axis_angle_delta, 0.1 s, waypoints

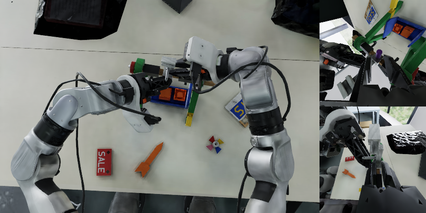R 380 14 220, 7 87 -49, 100 -8 -1, 10. L 352 31 197, 45 -65 -62, 4 70 -71, 25. Camera 145 19 834, 24 2 -97, 10 -100 0

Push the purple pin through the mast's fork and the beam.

right position: 0.0 0.0 0.0; rotation: -0.57 0.72 -0.41 1.0; gripper: 0.0
left position: -0.1 -0.1 0.0; rotation: -0.85 0.20 -0.49 0.4; gripper: 2.7
